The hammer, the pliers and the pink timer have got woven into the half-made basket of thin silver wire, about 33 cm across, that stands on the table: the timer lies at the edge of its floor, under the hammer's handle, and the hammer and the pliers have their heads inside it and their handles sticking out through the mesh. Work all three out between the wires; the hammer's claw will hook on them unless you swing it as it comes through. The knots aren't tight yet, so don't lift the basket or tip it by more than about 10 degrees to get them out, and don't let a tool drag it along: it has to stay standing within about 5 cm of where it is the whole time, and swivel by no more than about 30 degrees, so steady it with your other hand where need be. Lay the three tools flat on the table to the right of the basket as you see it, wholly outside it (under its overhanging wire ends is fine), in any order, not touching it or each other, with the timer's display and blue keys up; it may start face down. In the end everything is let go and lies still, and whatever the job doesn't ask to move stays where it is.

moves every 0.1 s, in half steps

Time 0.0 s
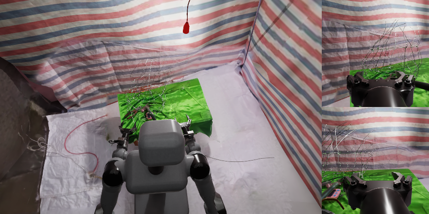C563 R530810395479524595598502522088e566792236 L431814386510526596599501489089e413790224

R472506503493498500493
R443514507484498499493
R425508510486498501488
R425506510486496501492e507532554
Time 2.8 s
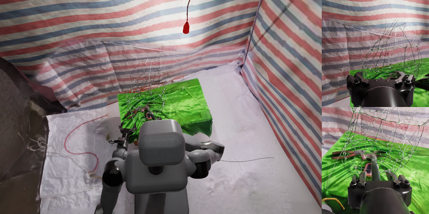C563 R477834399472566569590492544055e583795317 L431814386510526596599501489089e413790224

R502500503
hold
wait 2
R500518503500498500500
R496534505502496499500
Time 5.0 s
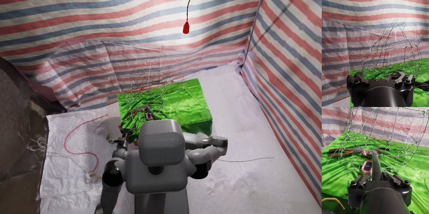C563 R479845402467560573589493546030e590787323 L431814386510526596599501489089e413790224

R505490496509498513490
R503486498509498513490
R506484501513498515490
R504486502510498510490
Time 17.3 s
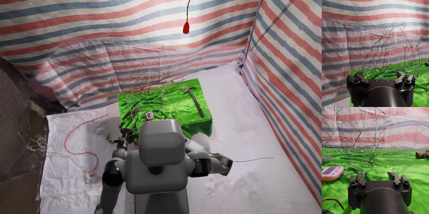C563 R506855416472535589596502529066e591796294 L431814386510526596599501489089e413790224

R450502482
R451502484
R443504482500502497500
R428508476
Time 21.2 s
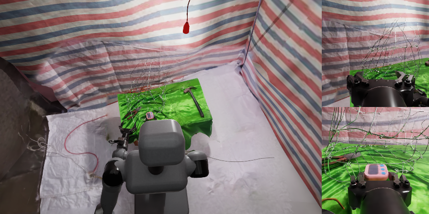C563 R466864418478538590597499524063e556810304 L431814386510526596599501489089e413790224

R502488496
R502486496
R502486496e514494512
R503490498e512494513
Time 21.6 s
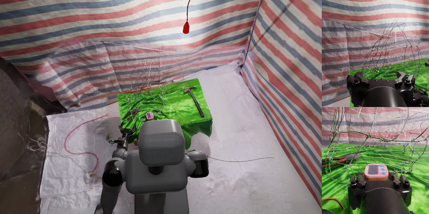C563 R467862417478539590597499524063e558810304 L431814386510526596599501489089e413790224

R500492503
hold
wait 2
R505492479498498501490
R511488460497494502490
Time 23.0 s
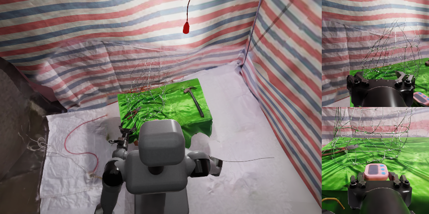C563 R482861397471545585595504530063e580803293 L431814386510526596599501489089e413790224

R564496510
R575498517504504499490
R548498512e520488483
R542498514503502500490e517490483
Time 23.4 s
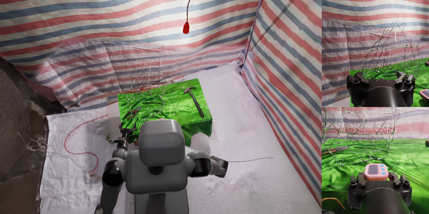C563 R493861400473543586596504528063e587799291 L431814386510526596599501489089e413790224

R555498522503502500490
R574498530504502499490
R550498521
R549500519503502498490
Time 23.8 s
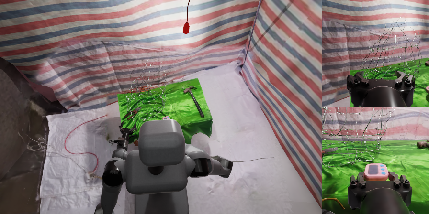C563 R505860404474541587596503527063e592795291 L431814386510526596599501489089e413790224

R555498524
R572500531503502498490
R549498523
R548498525
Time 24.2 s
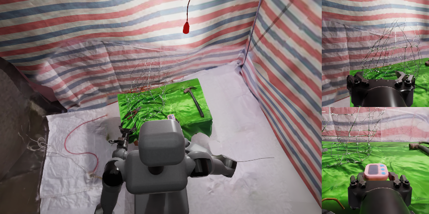C563 R515860409474540588596502527063e597791291 L431814386510526596599501489089e413790224

R557498530503500500490
R574496537e519482496
R549500523e511490492
R550500521
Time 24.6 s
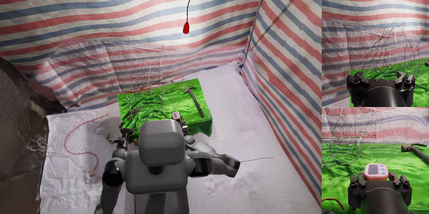C563 R526860415474539589596502527063e600788291 L431814386510526596599501489089e413790224

R556500526503498500490
R573498536
R553498526
R550496525
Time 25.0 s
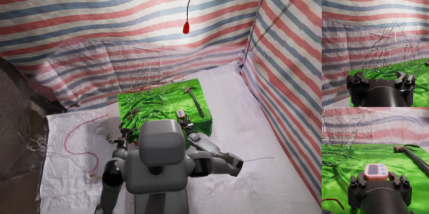C563 R537860420474538589596502528063e604784292 L431814386510526596599501489089e413790224

R556498529
R573496536503500498490
R550498525
R545502521
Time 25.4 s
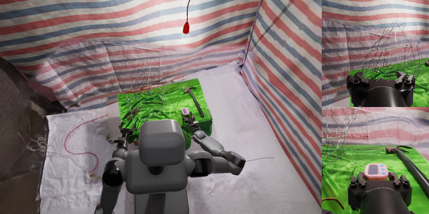C563 R548860425473537589596501528063e605782293 L431814386510526596599501489089e413790224

R540502521
R546500523e500502500
R539502519503500500490e496504498
R529506513
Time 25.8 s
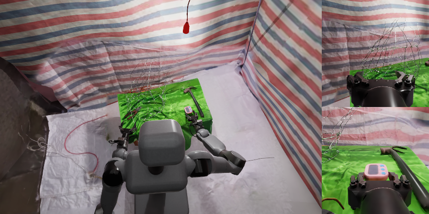C563 R555861429473536589596501529063e605782294 L431814386510526596599501489089e413790224

R519504506
R508502507
R502510503
R501514502
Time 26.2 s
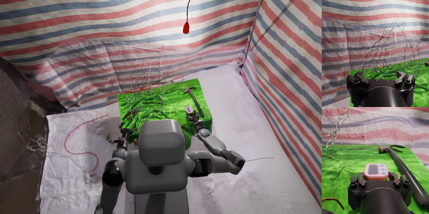C563 R557862430473536589596501528063e605783294 L431814386510526596599501489089e413790224

R501514502
R501514502
R501512502
R500508500500500500515
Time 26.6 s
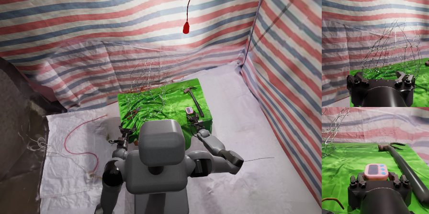C563 R557865430473536589596501528063e603784295 L431814386510526596599501489089e413790224

R500502500500500500515
R500500500500500500513
R499500498500500500505
hold
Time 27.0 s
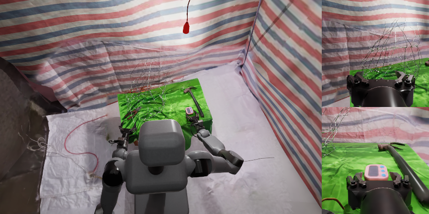C563 R557865430473536589596501528076e604783294 L431814386510526596599501489089e412790224

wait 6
R507480480 L486520508500510500500
R514460458 L471540514500520500500
R517448453 L453554517498520504500
R515444457 L455554516498520504500
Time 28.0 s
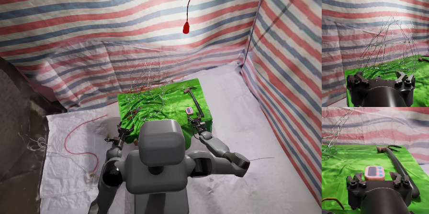C563 R561858422474536589596501528077e610776290 L427821389524525594597500475089e403789228

R517442458 L457552516498522501500
R507464475 L468534511498512501500
R507464475 L467534512500510503494
R518452467 L472540513500520500494
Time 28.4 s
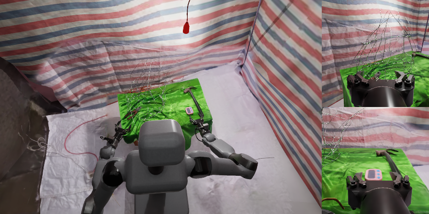C563 R564849415474536589596501528077e617765286 L422828391536525590593500463086e395789235

R525444462 L456554517497520502500
R517450465 L452556523498522504500
R514454468 L455560523498524501500
R510464476 L458554521498518501500
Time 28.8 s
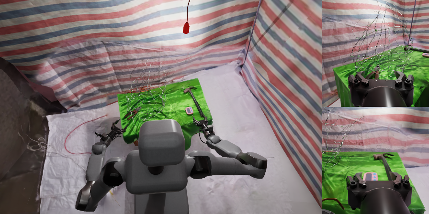C563 R568839409474536589596501528077e622751285 L415838395551526582585501447084e385790247

R502484489e506480495 L468554528498518501500
Re500500493 L480558537498522501500
L477554539497520502500
L482550540497518502494
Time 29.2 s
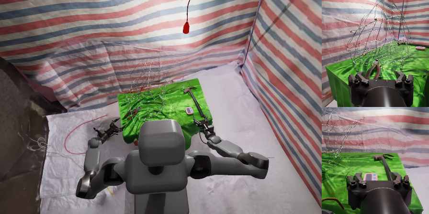C563 R569838408473536589596501528077e623749285 L412848401563527573576501435083e382793263

L487546539500516503494
L490542537500514500500
L491534529500512500500
L491522519
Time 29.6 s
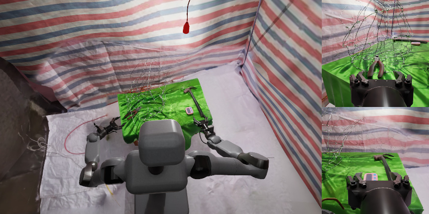C563 R568838408473536589596501528077e623749285 L410855408569527567569502427079e382796278

L496518515498504501500
L501520512498506501500
L498516514500506500500
L495514511
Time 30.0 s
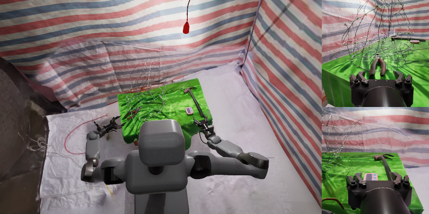C563 R568838408473536589596501528077e623749285 L410858410572528564566502425079e383796284

L497514510498504501500
L500514510498506501500
L498512511
L499510508500502500500
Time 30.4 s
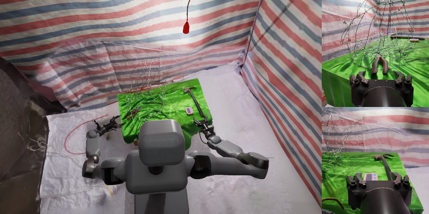C563 R568838408473536589596501528077e623749285 L409860412573528562564502423079e384796289

L501506502
hold
hold
hold
L513508508
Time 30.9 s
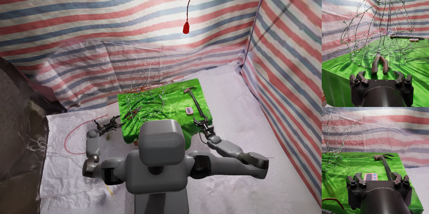C563 R568838408473536589596501528077e623749285 L410861413574528561563502423079e384796291

L527512517499500498500
L535510524500502497494
L529510523500502497494
L516506515
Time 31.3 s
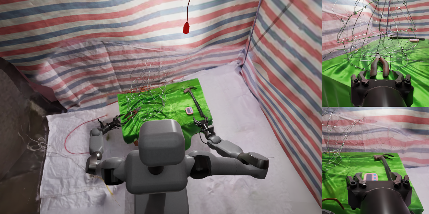C563 R568838408473536589596501528077e623749285 L416863417575527561563501422074e388798296

L514506512
L513506515500502500500
L516504518
L509502513
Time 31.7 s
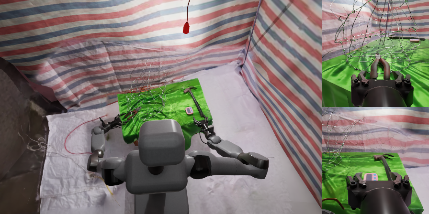C563 R568838408473536589596501528077e623749285 L418864419575527560562501421073e389798300

L501502509500504500500
L494502512
L492500513502502499500
L493502510502504499500
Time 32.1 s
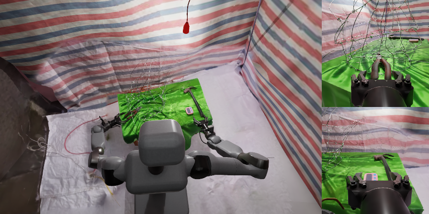C563 R568838408473536589596501528077e623749285 L418864421577526558559501420073e390797304

L491502511
L493500510
L498500504
hold
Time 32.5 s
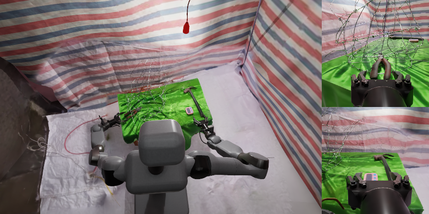C563 R568838408473536589596501528077e623749285 L417864422578526557559501419073e391796308

hold
hold
L513502501498506501500
L523504501498510501500
L515500504500506500460
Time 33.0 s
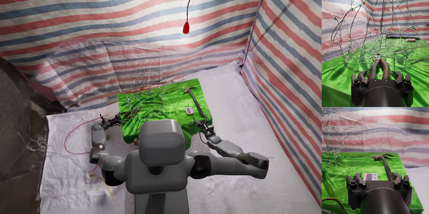C563 R568838408473536589596501528077e623749285 L420864423580527554556501417068e392795311

L502502503500500500460
L497502500500500500460
L497502500500500500460
L497500500500500500460
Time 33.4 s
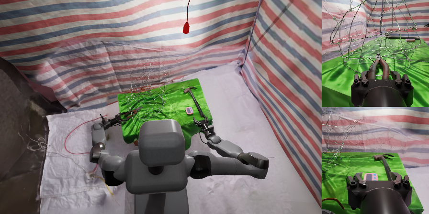C563 R568838408473536589596501528077e623749285 L420864423580527553555501417062e392795311

L494498492
L491496484
L487494479
L485490479
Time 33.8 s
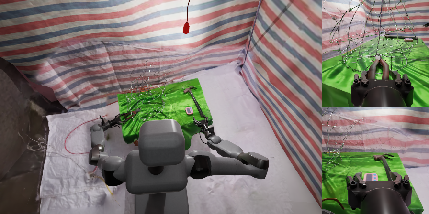C563 R568838408473536589596501528077e623749285 L418864419580527553555501416062e390795308

L483490483
L482490489
L484490492500498500460
L489490495500498500460e485492489
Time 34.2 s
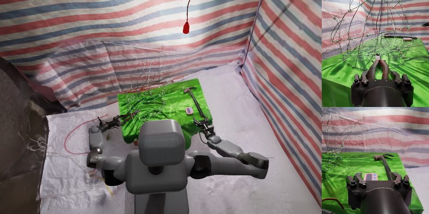C563 R568838408473536589596501528077e623749285 L415864416580528553556500417060e388795304

L489488498502500499460
L491494494
L488494494
L485494493
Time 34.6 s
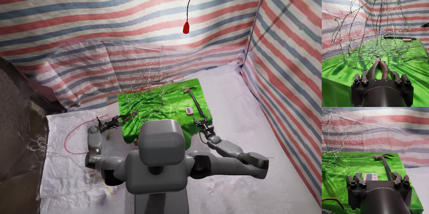C563 R568838408473536589596501528077e623749285 L414863415580527553555500416058e386794304

L490496497
L496496501
L497496502
L498496504
L498496504
L498496504
L498496504
L497496502
L498496501
L498496501
L500496503
L500496503
L498496501
L498496501
L500496503
L500496503
L500496503
L500496503
L500496503
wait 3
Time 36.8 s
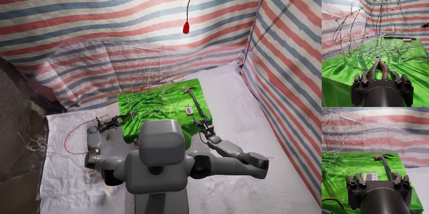C563 R568838408473536589596501528077e623749285 L413862415580527553555500417055e386794303

hold
L499502498500500500460
L500502497500500500467
L500502497500500500480
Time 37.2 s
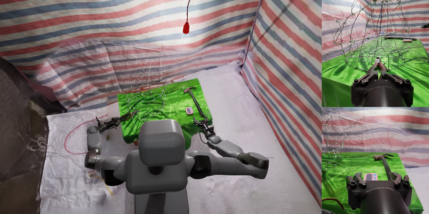C563 R568838408473536589596501528077e623749285 L413862415580527554555501417004e386794303

L500504497498500501493
L500504497
L500504497
L502506496
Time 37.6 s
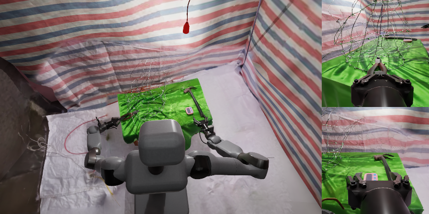C563 R568838408473536589596501528077e623749285 L413861415580527554556501417000e385794302

L502506496
L499496496498500504514
L499488496495500506509
L503492498494504509524
L510500503494508512518
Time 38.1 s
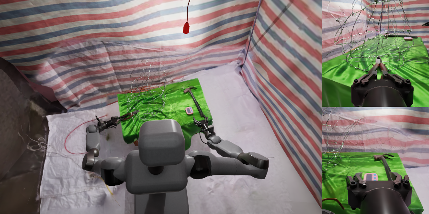C563 R568838408473536589596501528077e623749285 L413860415579533552555500417018e383793300

L509506506494508512532
L506502508495506511523
L506506505493506510534
L506504505493508510524
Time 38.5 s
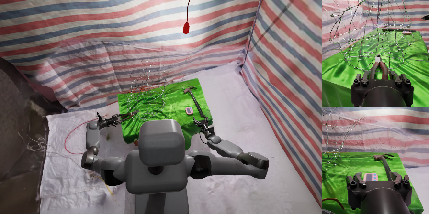C563 R568838408473536589596501528077e623749285 L414861417578541547552500414056e382791302

L506504508494508512527
L505504506494506512516
L505504504496504508509
L504502499e492490506
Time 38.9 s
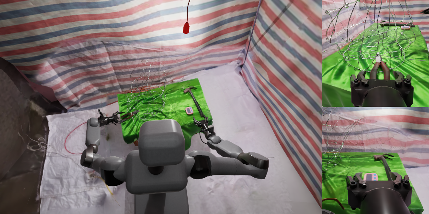C563 R568838408473536589596501528077e623749285 L414861419577547543549501413077e381790305

L502504496
L501506494
L500504497
hold
L500504497
L500504497
L500504497
L500504497
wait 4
L506510501
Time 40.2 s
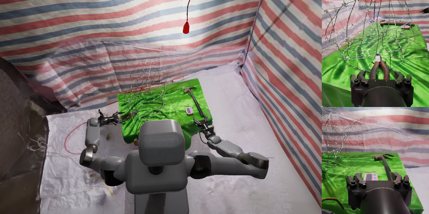C563 R568838408473536589596501528077e623749285 L415862418577548543548501412077e380789305

L507518502
L507518502
L502514503
L504512505
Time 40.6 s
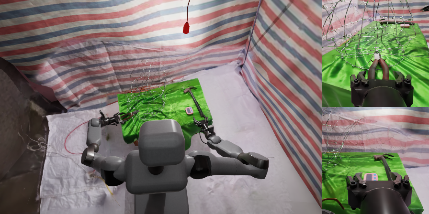C563 R568838408473536589596501528077e623749285 L416865418577548542548501412077e382790306

L504512505
L502508503
L501508504500500500496
L502510503
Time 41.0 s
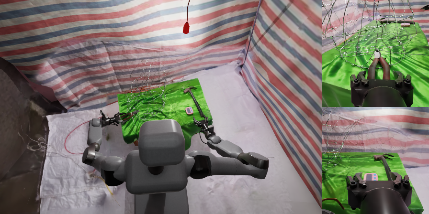C563 R568838408473536589596501528077e623749285 L417867419577548542548501412075e383790308

L502508503500500500460
L500504500500500500460
L498498501500500500460
L498498501500498500460
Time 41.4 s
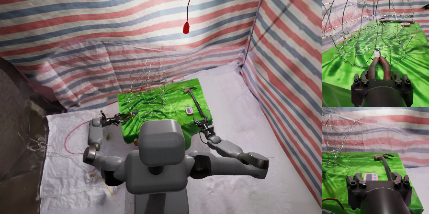C563 R568838408473536589596501528077e623749285 L417868419577548542548501412062e384790309

L498498501500500500460
L498500501500500500460
hold
hold
